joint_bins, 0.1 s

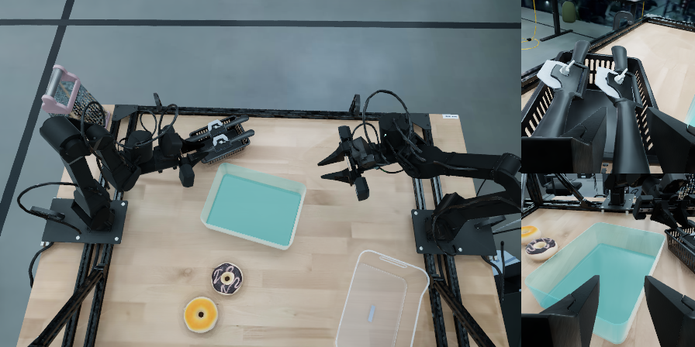R joints -38 72 25 24 -48 -17, 103 -131 170, -19 95 -26, 98 19 -2, 31. L joints 49 102 6 79 22 1, 202 195 70, 42 -86 -28, -88 -46 9, 27. Camera -298 21 1029, 41 1 -91, 3 -100 1

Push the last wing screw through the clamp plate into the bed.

128 128 128 128 128 128 94 128 127 127 127 129 127 100
